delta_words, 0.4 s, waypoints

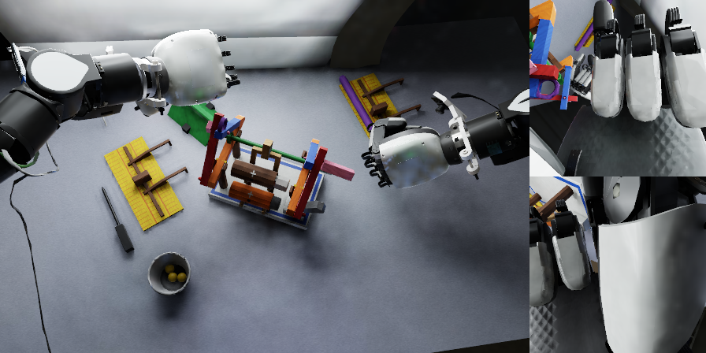R 214 686 364, -9 85 52, 91 -14 39, 23, tips 22 98 80, 27 52 85, 23 74 8, 40 72 -2, 58 70 -13. L -122 577 402, 1 99 10, 91 -5 42, 91, tips 30 -133 70, 34 -18 82, 15 -76 6, 30 -74 -6, 46 -72 -18. Camera 744, 0 92 40, 100 0 0

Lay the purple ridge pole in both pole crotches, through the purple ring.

R left 1 down 48 away 12 cw 1 open 7t500499500i500501500 L open 5t500500500i500500500m500500500
